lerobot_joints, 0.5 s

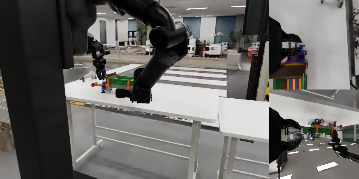R joints 24 -58 46 -106 47 23 -52, 304 -238 134, 94 35 1, 0 -2 100, 41. L joints -57 28 -60 -63 112 62 57, 520 167 91, 18 -2 -98, -9 -100 1, 20. Camera -728 -628 412, 89 37 -27, 39 -92 0
{"right_j1.pos": 24.1, "right_j2.pos": -58.5, "right_j3.pos": 45.5, "right_j4.pos": -106.2, "right_j5.pos": 46.6, "right_j6.pos": 23.4, "right_j7.pos": -52.3, "right_grip.pos": 40, "left_j1.pos": -57.3, "left_j2.pos": 28.0, "left_j3.pos": -59.6, "left_j4.pos": -63.2, "left_j5.pos": 112.5, "left_j6.pos": 61.6, "left_j7.pos": 56.7, "left_grip.pos": 20}

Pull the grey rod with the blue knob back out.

{"right_j1.pos": 24.1, "right_j2.pos": -58.5, "right_j3.pos": 45.5, "right_j4.pos": -106.2, "right_j5.pos": 46.6, "right_j6.pos": 23.4, "right_j7.pos": -52.3, "right_grip.pos": 41, "left_j1.pos": -58.7, "left_j2.pos": 25.6, "left_j3.pos": -61.9, "left_j4.pos": -57.5, "left_j5.pos": 107.3, "left_j6.pos": 61.1, "left_j7.pos": 50.1, "left_grip.pos": 19}
